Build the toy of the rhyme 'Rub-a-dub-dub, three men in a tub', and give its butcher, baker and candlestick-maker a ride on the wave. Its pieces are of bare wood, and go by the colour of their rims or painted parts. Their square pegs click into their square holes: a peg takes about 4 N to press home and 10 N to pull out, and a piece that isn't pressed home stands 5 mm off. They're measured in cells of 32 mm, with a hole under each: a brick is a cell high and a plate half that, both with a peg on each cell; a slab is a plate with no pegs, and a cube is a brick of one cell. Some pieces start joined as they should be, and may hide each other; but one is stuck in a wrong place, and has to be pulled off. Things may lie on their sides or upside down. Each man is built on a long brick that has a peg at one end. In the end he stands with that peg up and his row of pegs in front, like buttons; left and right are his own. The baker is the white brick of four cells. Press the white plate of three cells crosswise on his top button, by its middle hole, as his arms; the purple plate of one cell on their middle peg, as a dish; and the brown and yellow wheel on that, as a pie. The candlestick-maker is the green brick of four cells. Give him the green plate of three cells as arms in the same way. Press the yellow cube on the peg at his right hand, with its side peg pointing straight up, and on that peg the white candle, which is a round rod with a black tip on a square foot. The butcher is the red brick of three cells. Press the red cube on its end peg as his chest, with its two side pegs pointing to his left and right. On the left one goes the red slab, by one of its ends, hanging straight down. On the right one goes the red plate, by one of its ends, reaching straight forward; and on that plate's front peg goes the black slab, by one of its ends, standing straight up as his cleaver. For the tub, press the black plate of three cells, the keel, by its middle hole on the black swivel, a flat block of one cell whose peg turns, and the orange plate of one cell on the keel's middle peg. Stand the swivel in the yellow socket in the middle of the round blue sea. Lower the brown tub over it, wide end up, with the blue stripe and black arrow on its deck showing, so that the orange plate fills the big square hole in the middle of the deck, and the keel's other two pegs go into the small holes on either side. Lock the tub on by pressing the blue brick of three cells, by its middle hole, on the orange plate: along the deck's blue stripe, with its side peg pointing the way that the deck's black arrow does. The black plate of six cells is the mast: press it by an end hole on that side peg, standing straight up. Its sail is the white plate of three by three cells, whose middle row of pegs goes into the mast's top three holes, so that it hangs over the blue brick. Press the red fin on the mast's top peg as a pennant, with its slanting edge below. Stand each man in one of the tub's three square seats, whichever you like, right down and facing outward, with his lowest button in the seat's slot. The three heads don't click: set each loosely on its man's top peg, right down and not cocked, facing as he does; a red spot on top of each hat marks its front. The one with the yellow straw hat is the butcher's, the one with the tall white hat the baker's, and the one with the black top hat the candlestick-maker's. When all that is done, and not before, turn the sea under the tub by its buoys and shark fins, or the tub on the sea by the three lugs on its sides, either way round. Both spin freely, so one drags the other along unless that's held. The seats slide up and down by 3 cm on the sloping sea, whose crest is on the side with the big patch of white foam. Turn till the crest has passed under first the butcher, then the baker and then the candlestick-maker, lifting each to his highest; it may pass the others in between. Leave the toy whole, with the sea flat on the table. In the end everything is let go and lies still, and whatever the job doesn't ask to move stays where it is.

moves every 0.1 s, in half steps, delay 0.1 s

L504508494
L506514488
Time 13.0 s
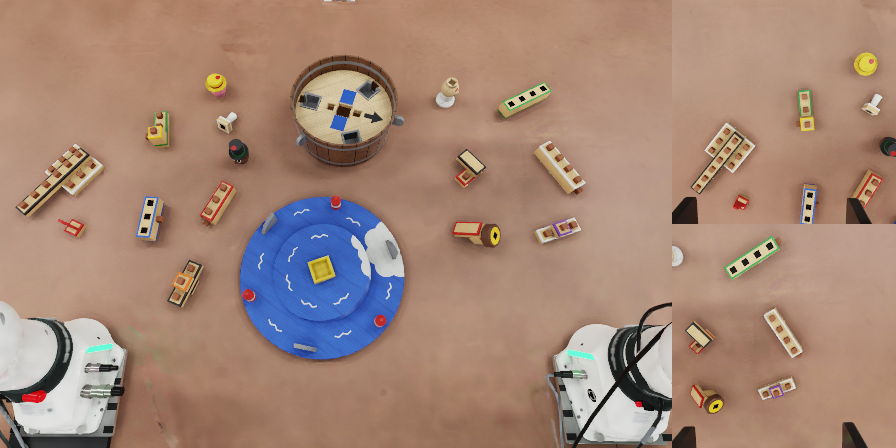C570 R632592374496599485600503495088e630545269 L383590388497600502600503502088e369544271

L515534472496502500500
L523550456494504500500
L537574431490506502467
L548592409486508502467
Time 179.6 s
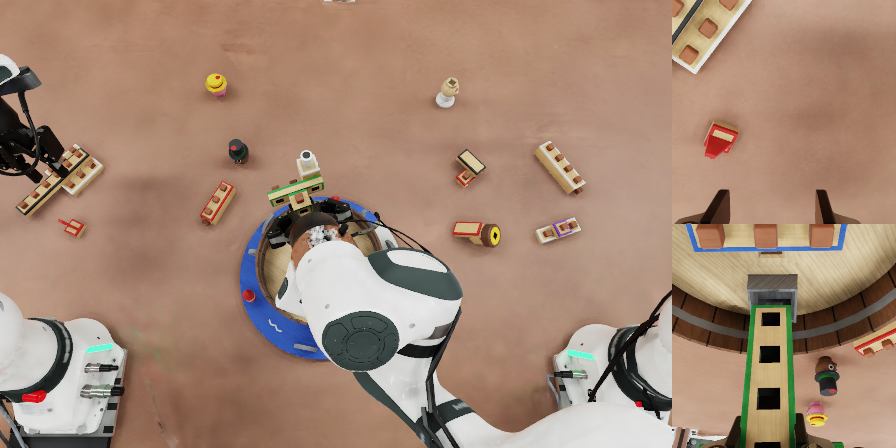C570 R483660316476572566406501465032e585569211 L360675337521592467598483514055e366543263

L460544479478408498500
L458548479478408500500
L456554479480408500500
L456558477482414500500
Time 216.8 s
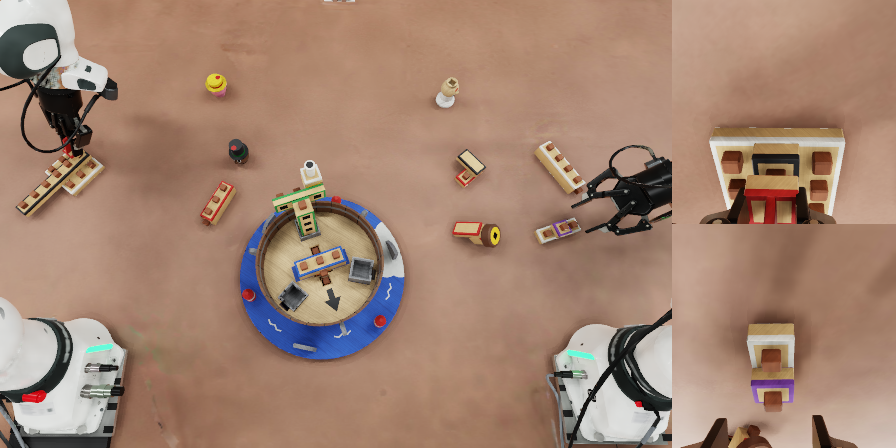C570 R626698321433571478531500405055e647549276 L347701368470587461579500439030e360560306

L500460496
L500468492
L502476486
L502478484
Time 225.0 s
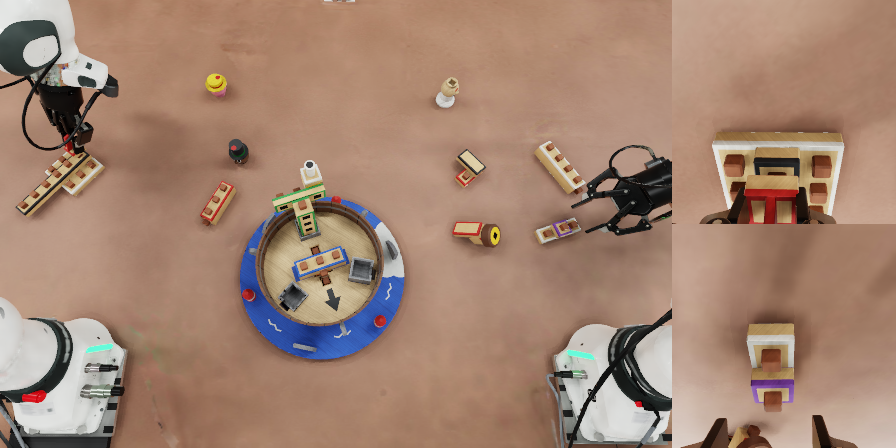C570 R626698321433571478531500405055e647549276 L348700369471588462579500439030e360560306

L498486490
L498486492
L498486492
L498486494
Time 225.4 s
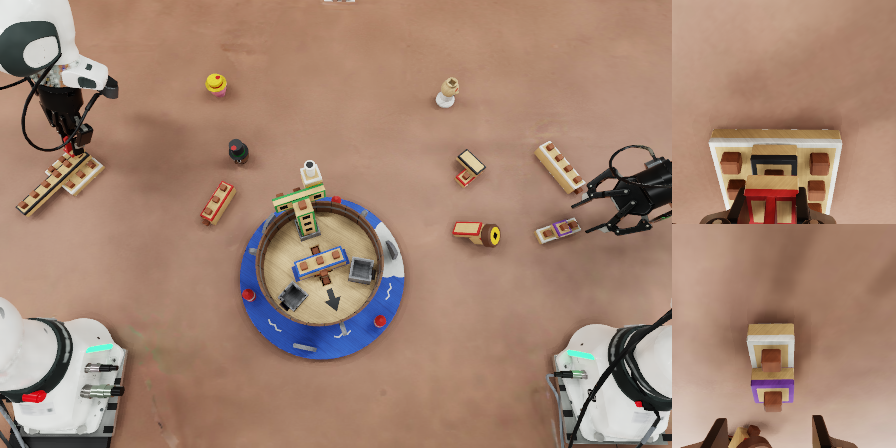C570 R626698321433571478531500405055e647549276 L347700368471587461579499439030e360560306

L500490496
L500494498
hold
hold
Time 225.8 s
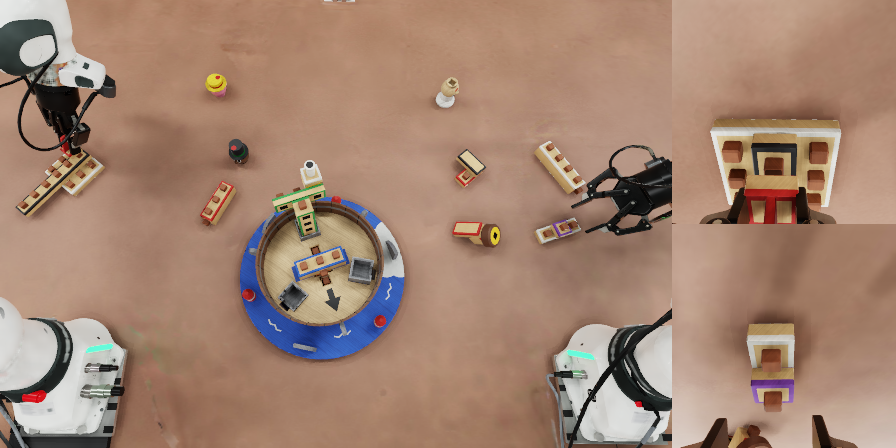C570 R626698321433571478531500405055e647549276 L347698367470587461579500439030e360559304

L502504502
L502504502
L502504502
L502504502
L502502502
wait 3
R494508496
R488516494
R474530489
R464544489
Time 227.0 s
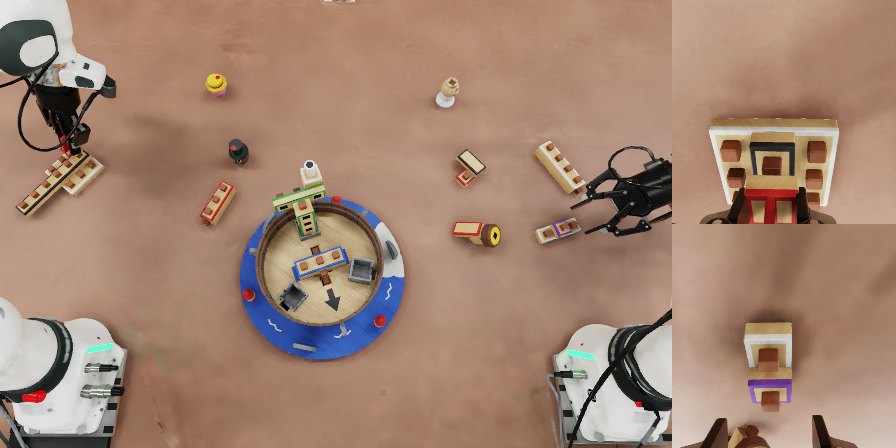C570 R626698321433571478531500405055e647549276 L347698367470587461579500439030e360559304

R466540493
R462542497
R460542501
R460542503
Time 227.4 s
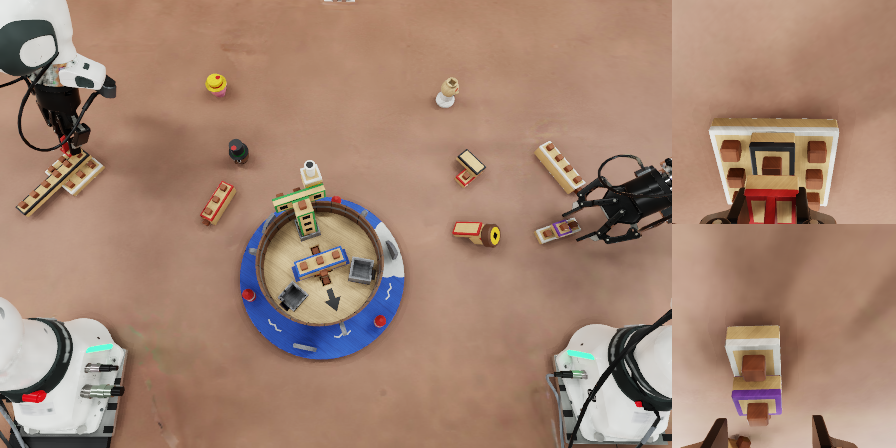C570 R623702318434572477531498405055e648549277 L347698367470587461579500439030e360559304

R464538503
R468534503
R470530505
R472530505
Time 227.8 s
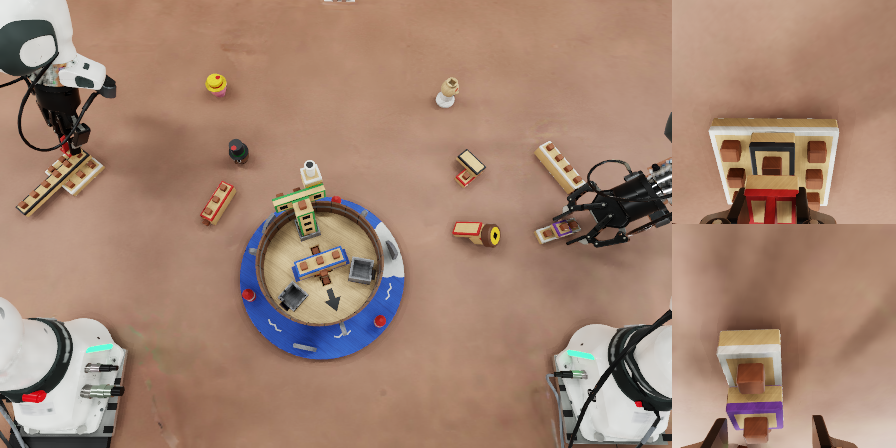C570 R620706317434572477531498405055e650551280 L347698367470587461579500439030e360559304

R472528505
R472528503504500504500
R472528503504498504500
R476524502504498504500
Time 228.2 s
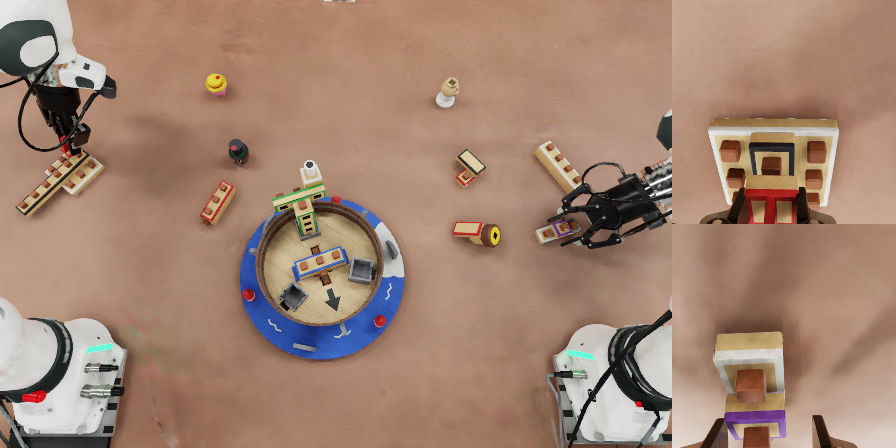C570 R618708317434572478530498405055e651552281 L347699367470587461579500439030e360559304

R480520502504498506500
R482518504504498506500
R484516506504498504500
R486516506504498504500
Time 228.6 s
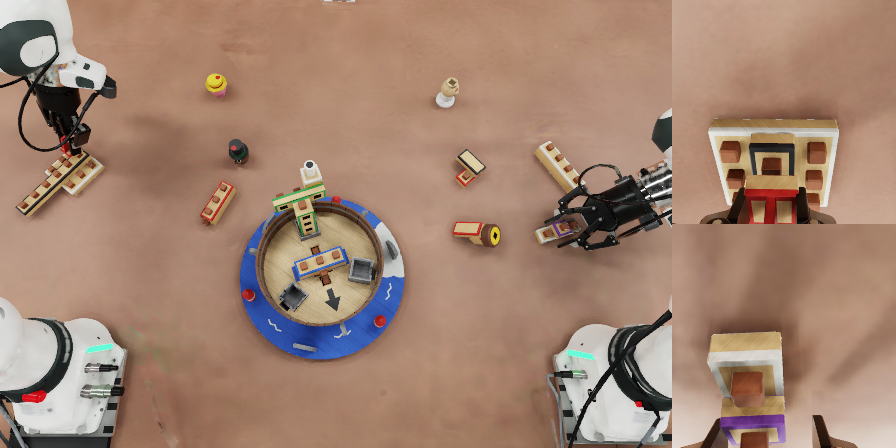C570 R617709317434572477530497405055e652552282 L347699367470587461579500439030e360559304

R486516506504498504500
R488514504504498504500
R492510504
R498506504
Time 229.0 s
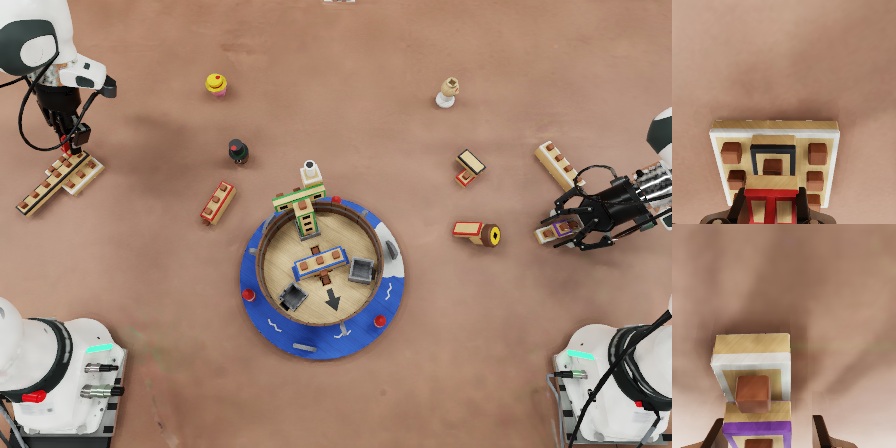C570 R615710317433571478531499405055e653553283 L347699367470587461579500439030e360559305

R502502506
R504498508
R504496508
R502496504
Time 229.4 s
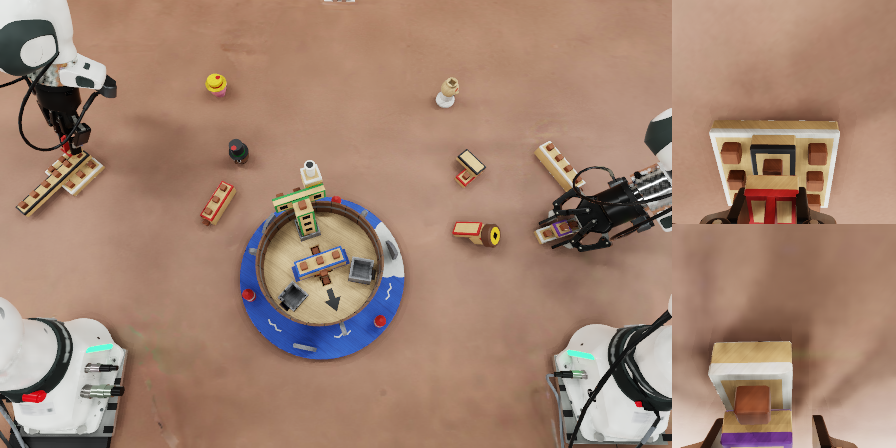C570 R615711317433571478531500405055e654554285 L347699367470587461579500439030e360559305

hold
R498496498
R498496498
R498496498
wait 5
